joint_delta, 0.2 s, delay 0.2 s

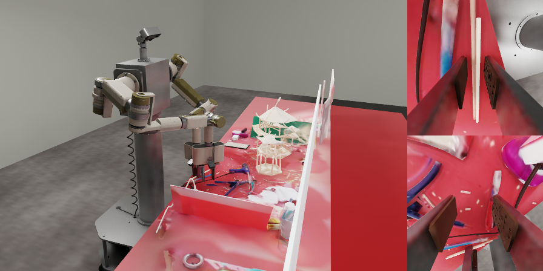R joints -12 55 -91 80 84 107, 441 -240 97, 0 0 -100, -77 -64 0, 42. L joints 33 103 -77 -57 90 21, 319 -73 15, 0 0 -100, -93 36 0, 19. Camera 938 -1679 866, -32 88 -34, 94 34 0

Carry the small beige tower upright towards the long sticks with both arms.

R488529436361460505498 L434444388470481393499
